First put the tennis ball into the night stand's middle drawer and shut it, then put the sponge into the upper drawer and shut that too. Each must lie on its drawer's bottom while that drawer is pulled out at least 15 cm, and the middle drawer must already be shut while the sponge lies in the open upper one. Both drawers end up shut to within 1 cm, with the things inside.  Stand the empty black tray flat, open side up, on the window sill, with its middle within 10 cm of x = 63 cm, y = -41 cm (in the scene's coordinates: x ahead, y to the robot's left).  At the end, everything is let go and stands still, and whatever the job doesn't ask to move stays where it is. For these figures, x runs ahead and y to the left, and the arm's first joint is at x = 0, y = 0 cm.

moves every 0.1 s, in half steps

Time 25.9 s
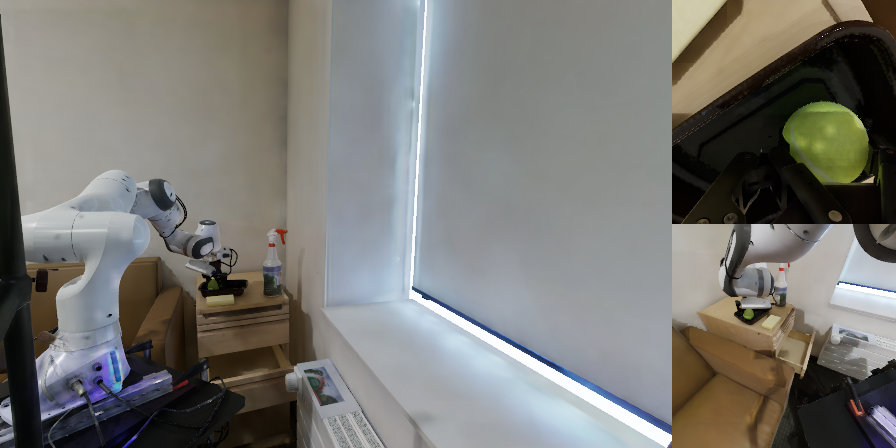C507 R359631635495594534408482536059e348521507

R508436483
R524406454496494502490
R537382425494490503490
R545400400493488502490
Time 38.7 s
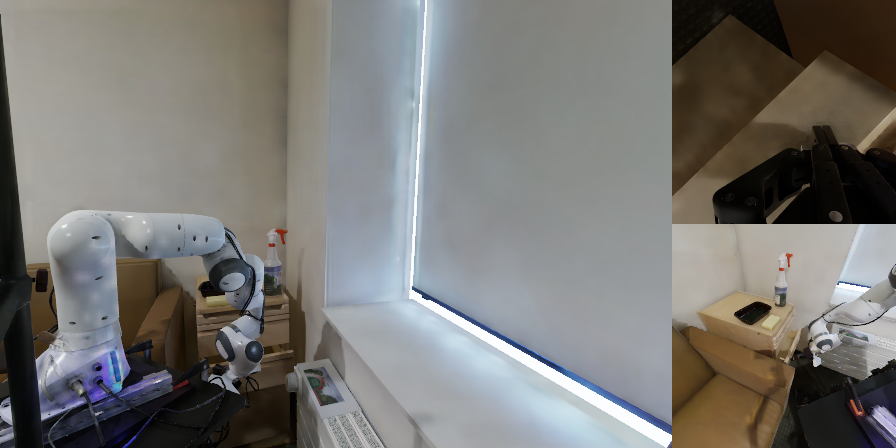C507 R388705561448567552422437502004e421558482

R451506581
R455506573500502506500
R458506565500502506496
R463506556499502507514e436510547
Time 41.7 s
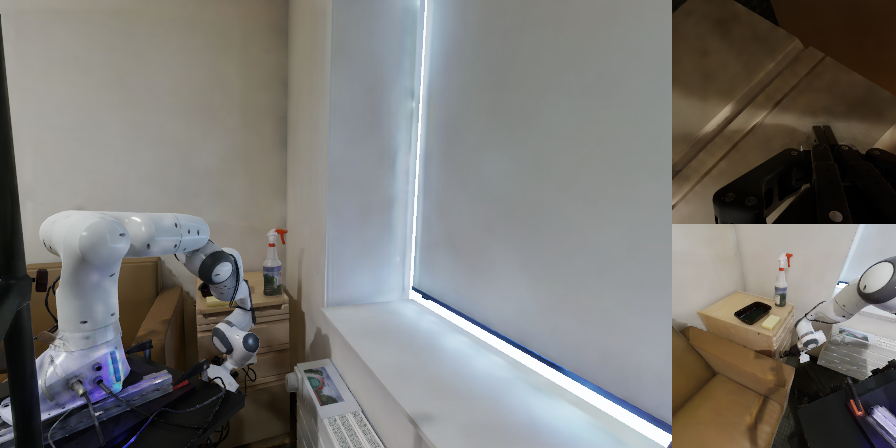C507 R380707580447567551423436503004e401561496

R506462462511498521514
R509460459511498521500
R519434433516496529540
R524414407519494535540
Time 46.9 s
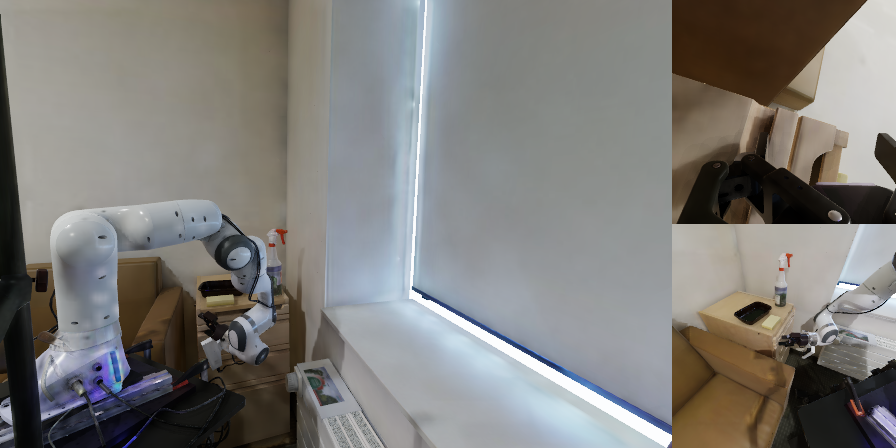C507 R365647575417490555489407465090e421546486

R494492521
R495476517
R498476514
R498476514
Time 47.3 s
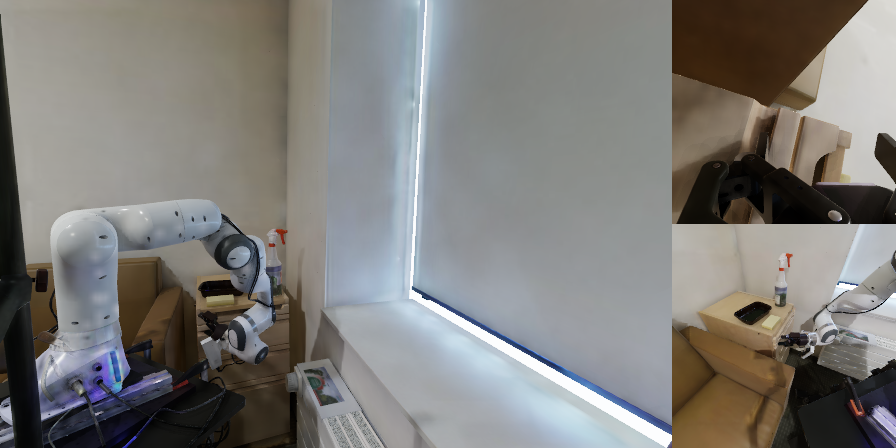C507 R365647576417490556488407466090e420546486

R498476514
R498476514
R499476513
R499476513
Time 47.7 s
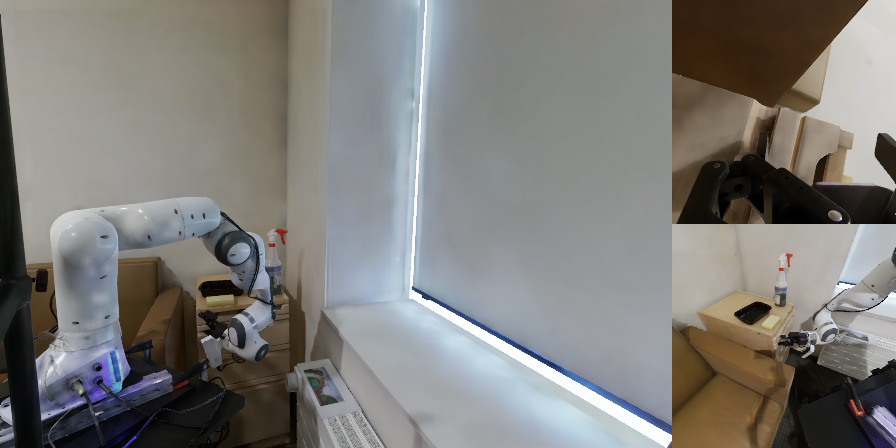C507 R365647576417493555487406468090e419544487

R499476510
R499476510
R502476510506500505500
R503472506506500505500
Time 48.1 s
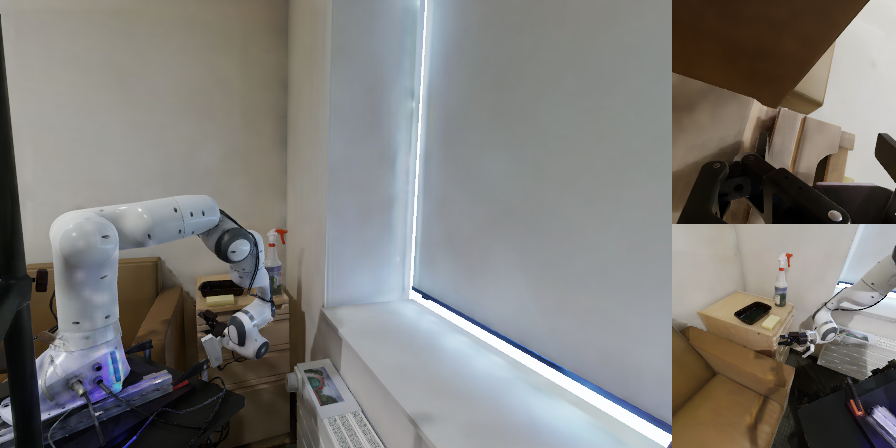C507 R365647576417495555486406469090e419542488

R504466501506500505500
R508466491506500505500
R511466483506500505500
R516466471506500505500
R521466460507500507500
R525466447507500507500
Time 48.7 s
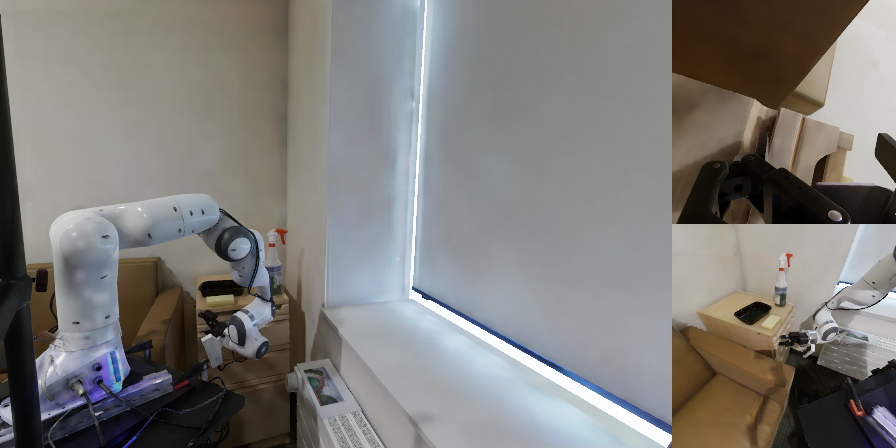C507 R365647575417496555485406471090e419541488

R531466435507500507500
R535466423509500508500
R537466414510500507500
R541466404512500508500
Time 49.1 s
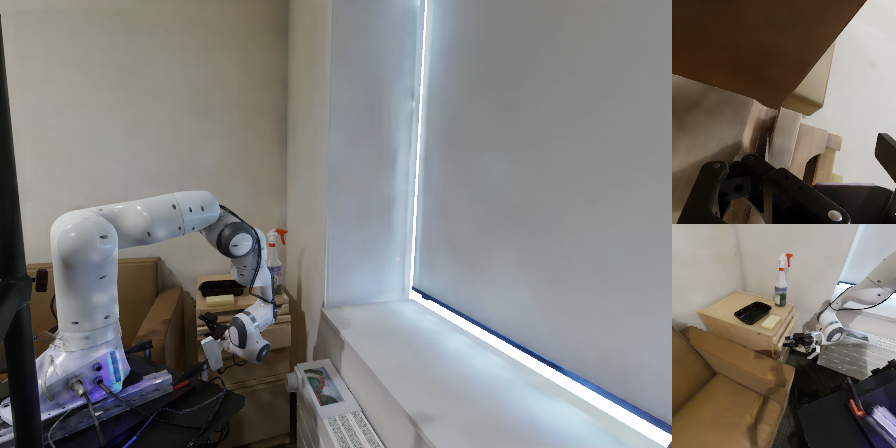C507 R368647568417497556485405472090e422538486

R544466398513500507500
R546466393511500505500
R548466388511498505500
R549466384511498505500
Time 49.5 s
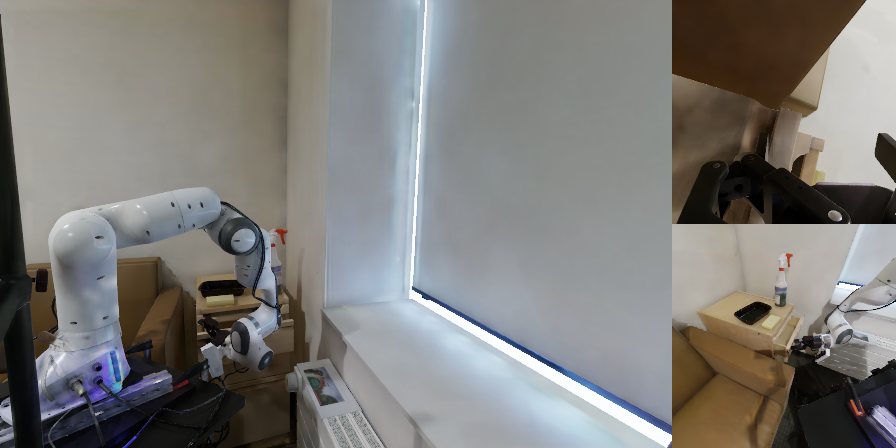C507 R373647556417496556485405472090e426536481

R550466383511498505500
R549466381511500505500
R549466381511500505500
R546466387511500505500
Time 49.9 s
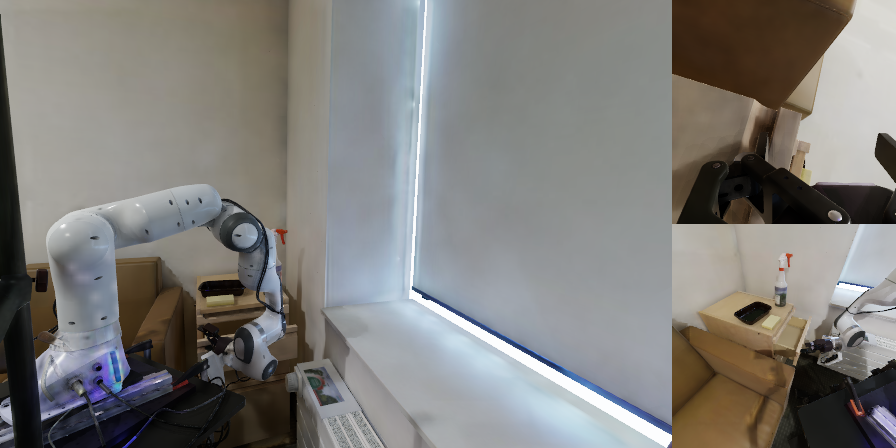C507 R378647544417496555485405472090e429533477

R542466397511500505500
R537466411511500505500
R526478434511500505500
R520488453513500507500
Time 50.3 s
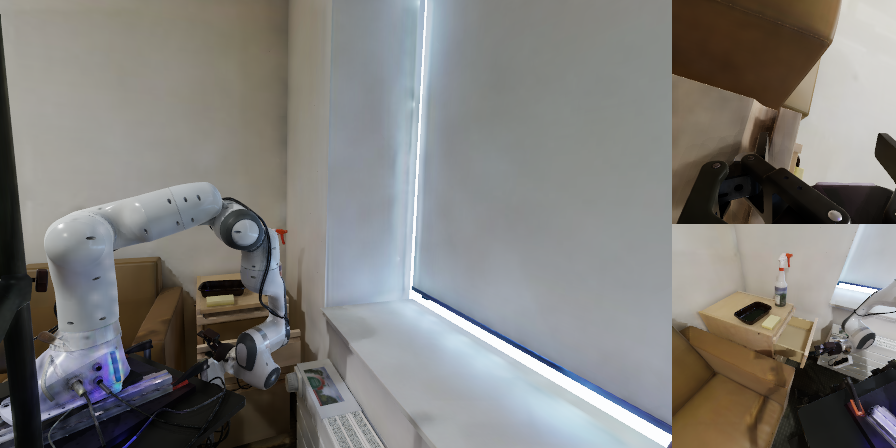C507 R382647533417496556485405472090e432532473

R515496467511500505500
R513502471511498505500
R512502473511498505500
R512508473511498505500
R512514473511500505500
R512516473511500505500
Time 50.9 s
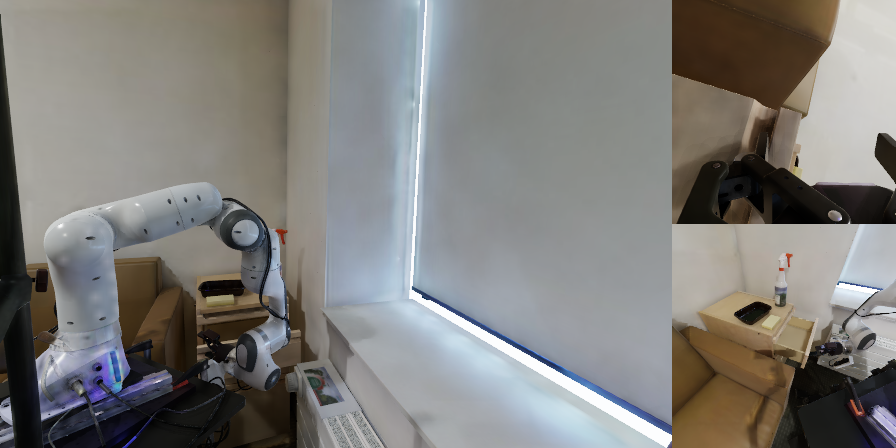C507 R383647532417496556486405471090e432532472

R512522473511500505500
R511528474509500505500
R511528474509498505500
R511528474507498504500
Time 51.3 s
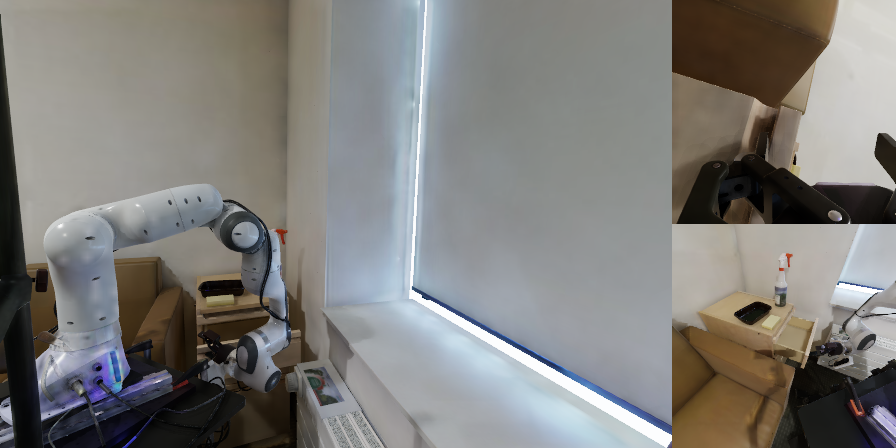C507 R383647532417494556486406470090e432533472

R508528474507498504500
R506528473506498503500
R506528473506498503500
R506528473506498503500
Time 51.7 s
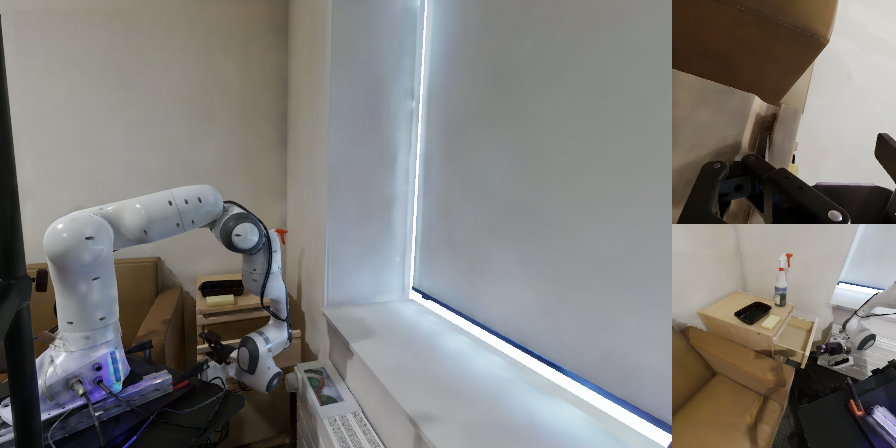C507 R384647532417494555487406469090e432534472

R502528474
R497528480
R488526486
R486518495
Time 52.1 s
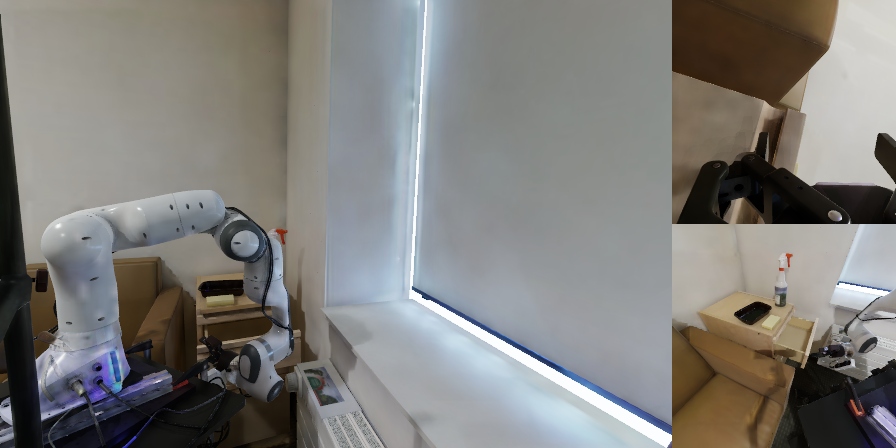C507 R385650529418491556488406467090e434539469

R487508502
R493502504
R497496506
R497496506
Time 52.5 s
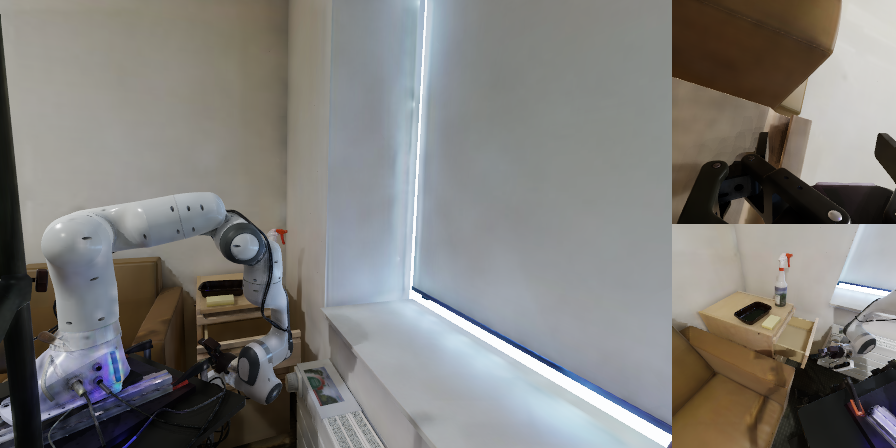C507 R384651529417490555488406467090e434540469

R497496503
R500496500
R501496499
R503496497
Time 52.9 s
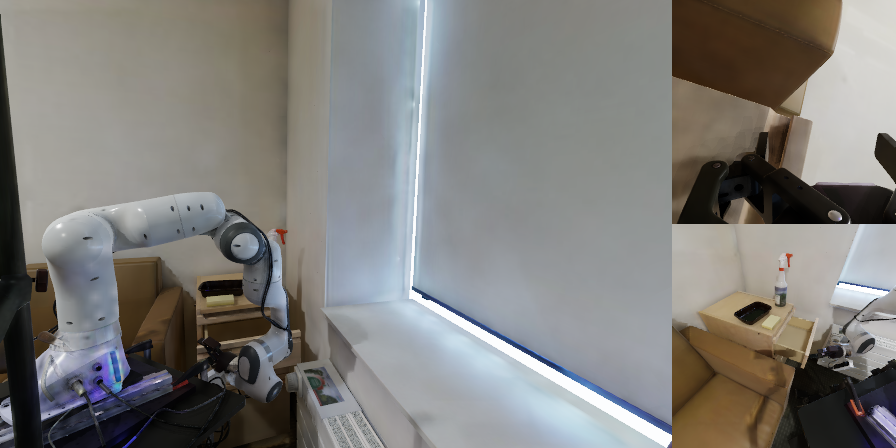C507 R384651529417491555488407466090e434540470

R503496497
R500498497
R498498496
R498500496
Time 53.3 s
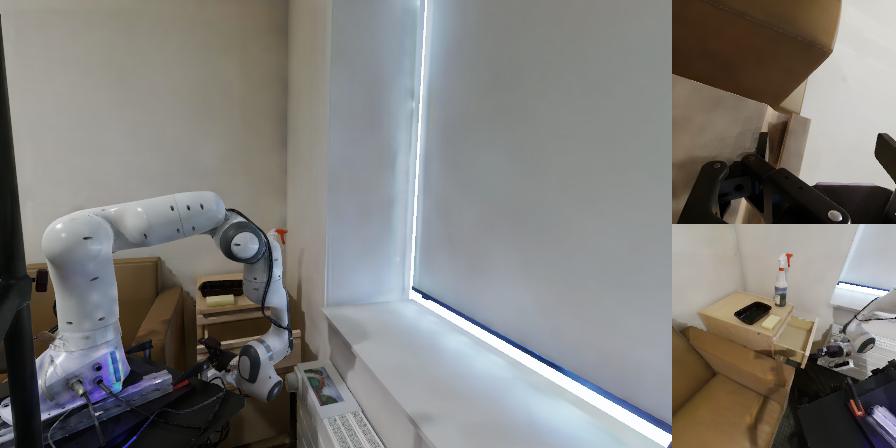C507 R384651529417491555488407466090e434539470

hold
hold
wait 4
R508500483
R515498464
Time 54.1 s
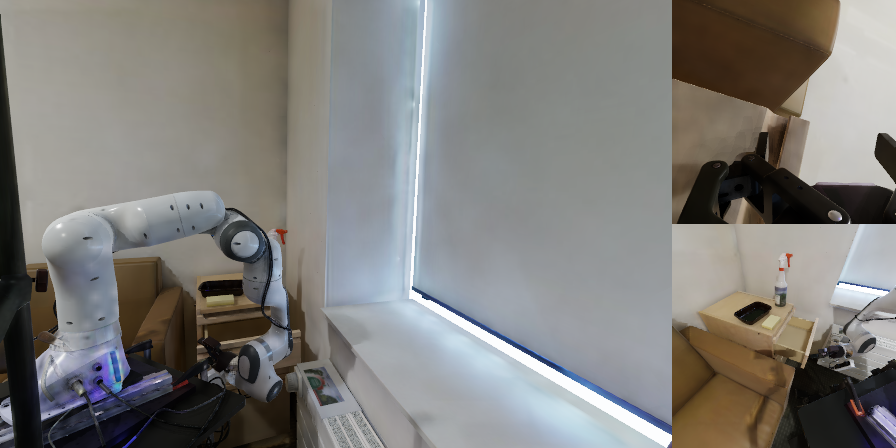C507 R384651528417492555488406467090e434539470

R521484448
R525468441
R520434456500502497500
R510406471497504492500
